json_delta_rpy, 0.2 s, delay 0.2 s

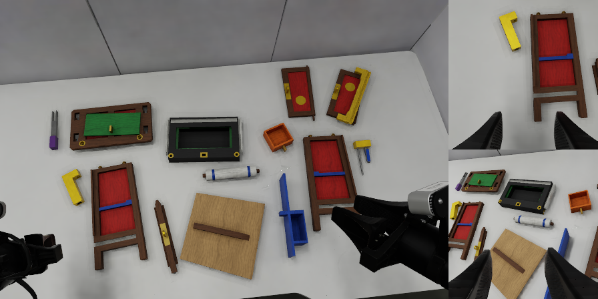R 234 -181 298, 62 53 -58, 33 -84 -42, 42. L 242 294 213, 40 -2 -91, 5 -100 5, 40. Camera 156 6 760, 37 -4 -93, -9 -100 1

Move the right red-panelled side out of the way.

{"right": {"position": {"x": 22.0, "y": 18.5, "z": -6.6}, "rotation": {"roll": 2.5, "pitch": 3.1, "yaw": 0.7}, "grip": 0.41}, "left": {"position": {"x": 14.4, "y": -3.8, "z": -26.4}, "rotation": {"roll": 0.1, "pitch": 4.7, "yaw": 0.6}, "grip": 0.34}}
